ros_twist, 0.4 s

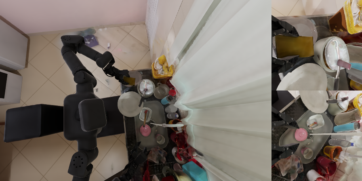R 322 -277 319, 44 36 -82, 64 -77 0, 50. L 266 295 209, 52 -16 -84, -30 -95 0, 62. Camera 297 -35 1223, 3 21 -98, 99 -12 0

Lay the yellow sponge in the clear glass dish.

right_twist: {linear: {x: 0.000, y: 0.000, z: 0.000}, angular: {x: 0.00, y: 0.00, z: 0.00}}
right_gripper: {position: 0.050}
left_twist: {linear: {x: 0.050, y: 0.085, z: -0.088}, angular: {x: 0.00, y: 0.00, z: 0.18}}
left_gripper: {position: 0.050}
